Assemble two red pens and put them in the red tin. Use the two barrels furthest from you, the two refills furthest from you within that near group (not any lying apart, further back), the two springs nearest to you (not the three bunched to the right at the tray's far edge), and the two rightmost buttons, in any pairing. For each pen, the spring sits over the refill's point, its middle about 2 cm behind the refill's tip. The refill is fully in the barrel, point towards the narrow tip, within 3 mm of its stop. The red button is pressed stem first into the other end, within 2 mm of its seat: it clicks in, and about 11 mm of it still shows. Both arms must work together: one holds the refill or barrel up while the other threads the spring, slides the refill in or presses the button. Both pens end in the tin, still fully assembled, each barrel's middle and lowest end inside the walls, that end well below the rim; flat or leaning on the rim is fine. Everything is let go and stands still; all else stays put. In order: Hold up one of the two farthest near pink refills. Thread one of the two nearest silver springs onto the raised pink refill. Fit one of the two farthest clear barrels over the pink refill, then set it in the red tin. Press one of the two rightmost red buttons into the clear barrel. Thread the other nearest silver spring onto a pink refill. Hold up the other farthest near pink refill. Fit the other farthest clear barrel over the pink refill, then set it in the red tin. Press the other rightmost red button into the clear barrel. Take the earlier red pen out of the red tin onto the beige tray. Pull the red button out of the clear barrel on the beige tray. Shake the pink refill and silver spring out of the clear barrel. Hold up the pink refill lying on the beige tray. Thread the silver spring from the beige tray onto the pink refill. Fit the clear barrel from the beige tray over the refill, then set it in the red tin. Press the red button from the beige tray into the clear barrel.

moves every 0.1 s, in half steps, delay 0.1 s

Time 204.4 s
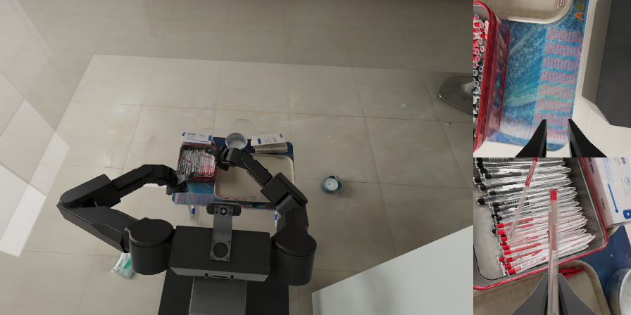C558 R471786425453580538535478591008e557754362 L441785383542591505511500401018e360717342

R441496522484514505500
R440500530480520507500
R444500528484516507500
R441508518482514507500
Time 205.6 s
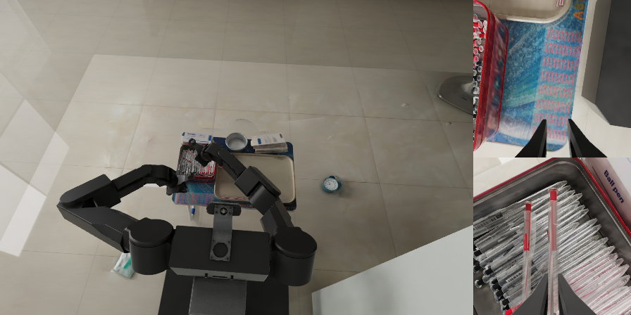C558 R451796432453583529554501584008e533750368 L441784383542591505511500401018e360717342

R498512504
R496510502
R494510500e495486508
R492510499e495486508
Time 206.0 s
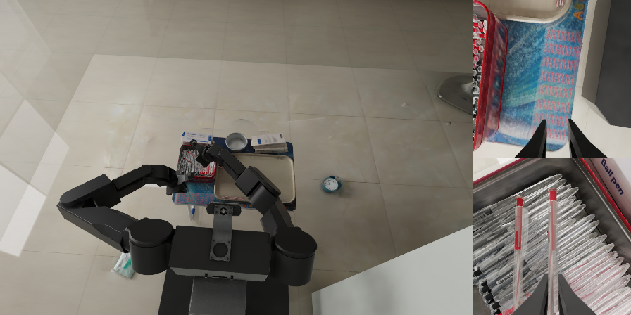C558 R451799432453583529554501584008e533749368 L441784383542591505511500401018e360717342

R498508504
R505504508
R502502504
hold
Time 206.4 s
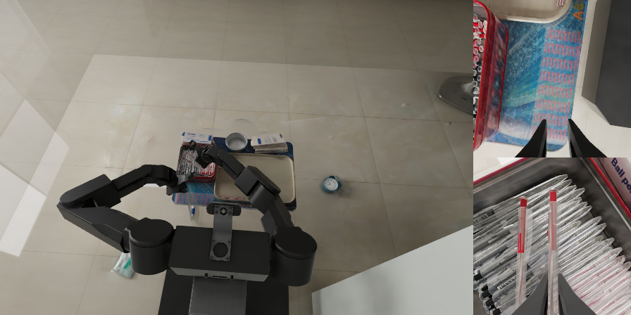C558 R451800432453583530553500585008e533748369 L441784383542591505511500401018e360717342

hold
R500502502500502498514
R500500502500502500512
R496498498500500500508
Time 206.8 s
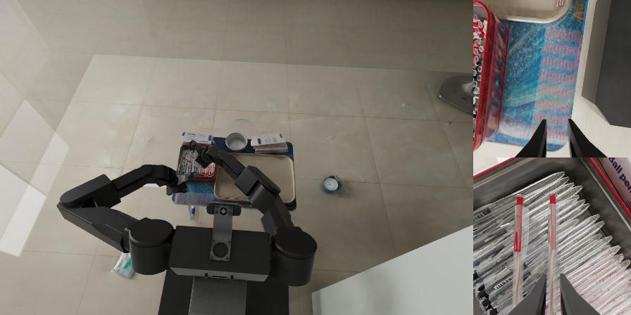C558 R451800432454584530554500584019e533748369 L441784383542591505511500401018e360717342

R494496498
R494496498
R494496498
R498462500
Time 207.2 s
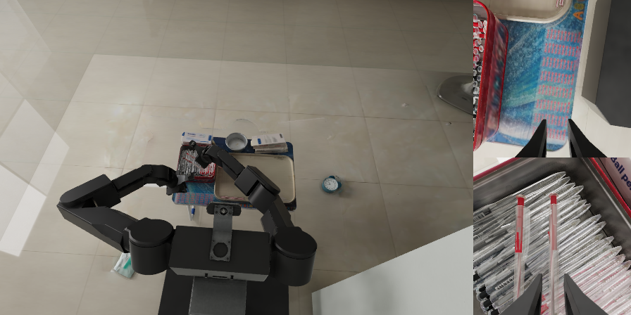C558 R451800432454584530554500584019e533748369 L441784383542591505511500401018e360717342

R498426500
R510398499504496506500
R532392502506498506500
R570434499506502504500
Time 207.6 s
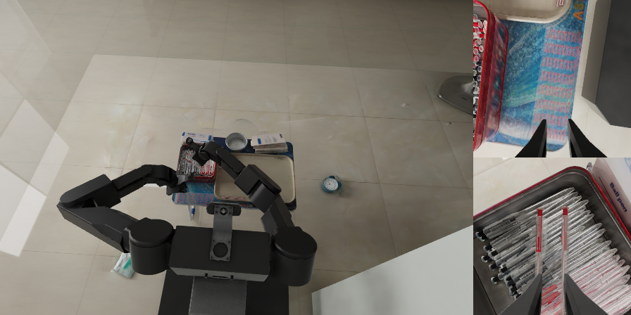C558 R451786429455585528553500585019e537748369 L441784383542591505511500401018e360717342

R582466491
R585482482
R557498480
R555504478
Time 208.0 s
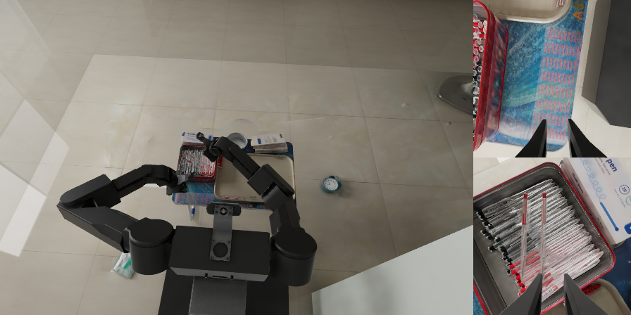C558 R465780429455584531553498585019e550749367 L441784383542591505511500401018e360717342

R564500474e565512478
R585500474e582510473
R569506483
R559504478
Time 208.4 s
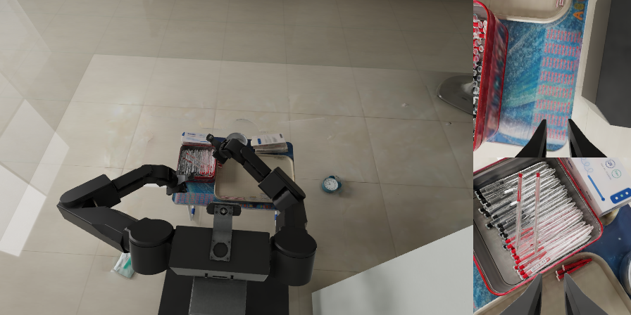C558 R477779426455584531554498584019e561750364 L441784383542591505511500401018e360717342

R560500470
R580500473
R571506483
R553504481
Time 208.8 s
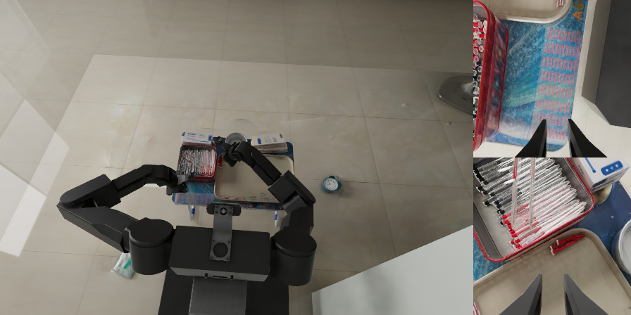C558 R488778422454584531554498584019e570751360 L441784383542591505511500401018e360717342

R541500479
R547502481e547492481
R545506485e543488483
R539506487
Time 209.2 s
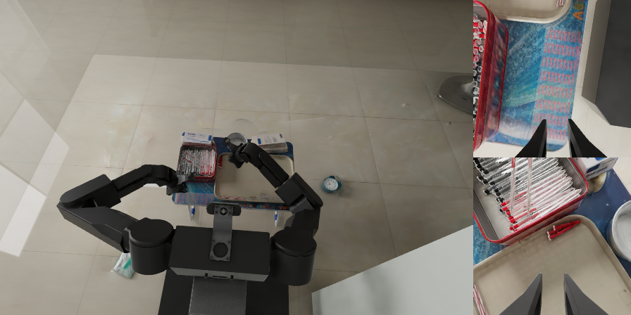C558 R494777420453583530554499584019e576751357 L441784383542591505511500401018e360717342

R527502488
R523500488
R527502490
R527504490
